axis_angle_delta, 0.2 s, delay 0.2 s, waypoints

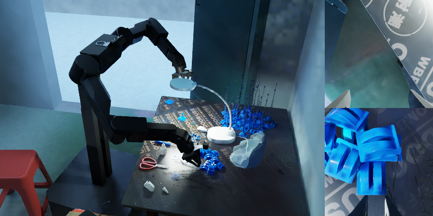R 619 -245 29, 54 2 -84, 5 -100 1, 17. L 338 385 73, 25 -11 -96, -42 -91 0, 59. Camera 880 -1461 1204, -29 77 -56, 94 35 0

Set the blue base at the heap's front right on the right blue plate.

right position: -0.3 0.2 -1.0; rotation: 0.33 0.92 0.19 0.9; gripper: 1.8
left position: -0.1 -0.1 0.0; gripper: 6.0
